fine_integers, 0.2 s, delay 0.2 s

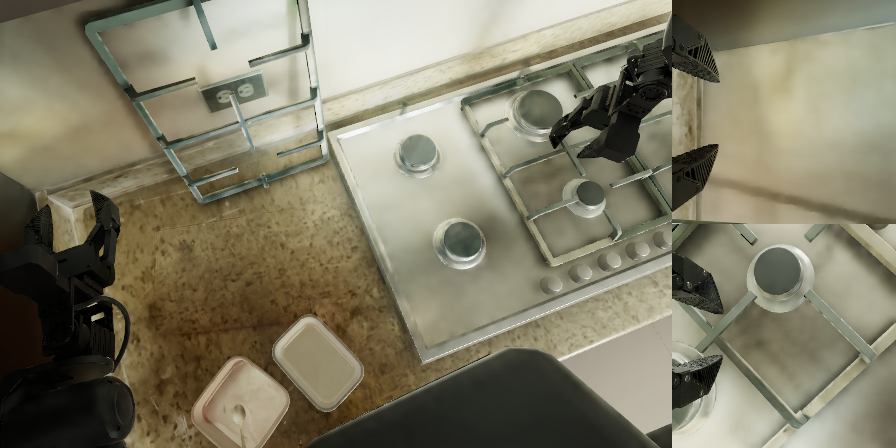R 394 -578 46, 1 1 -100, 71 70 1, 47. L 550 333 205, 97 4 -23, 4 -100 -4, 67. Camera 170 26 812, 30 -11 -95, -35 -94 0
39370,-57839,4639,12108,28930,139,4680,55002,33323,20480,-24209,-77,-19219,6652

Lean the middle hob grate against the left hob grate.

39275,-57708,2817,12030,29040,-14,336,54986,33325,20464,-24213,-99,-19227,6608
